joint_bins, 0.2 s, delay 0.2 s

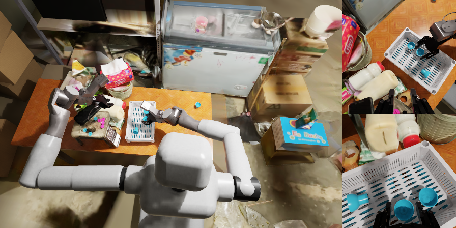R joints 62 3 -95 -66 63 28 1, 447 217 69, 26 66 -71, 93 -37 -1, 46. L joints -114 94 105 -103 -42 47 -63, 412 385 304, 40 -42 -82, -72 -69 0, 29. Camera -125 30 1257, 46 2 -89, 7 -100 1

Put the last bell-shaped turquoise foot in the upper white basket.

132 132 131 118 131 134 125 173 128 128 128 128 128 128 128 108
